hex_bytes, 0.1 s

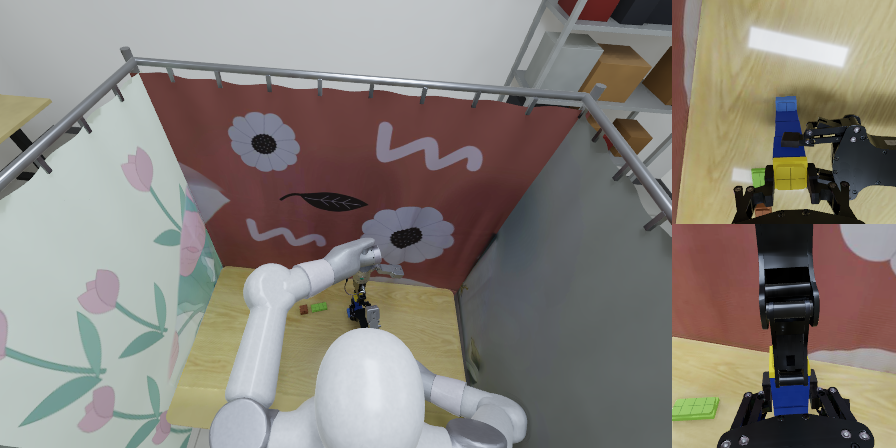R 117 1118 539, -22 16 96, 97 0 23, 31. L 115 1079 547, 0 100 0, 23 0 -97, 30. Camera 1230, 2 77 63, 100 -3 0

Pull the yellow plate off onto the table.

80B7FE801800800800B958037FC7DE800800800B7C
